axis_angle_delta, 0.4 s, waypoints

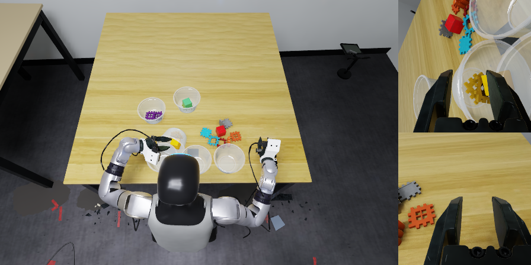R 330 -334 132, 96 -5 -27, -6 -100 -1, 29. L 280 88 150, 34 -81 -48, -57 23 -79, 35. Camera -119 -49 1028, 46 1 -89, 4 -100 1

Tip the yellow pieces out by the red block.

right position: 0.0 0.0 0.0; rotation: 0.51 -0.77 -0.38 0.1; gripper: 3.0
left position: 3.6 -2.7 -2.4; rotation: 0.07 0.35 -0.93 2.3; gripper: 3.6
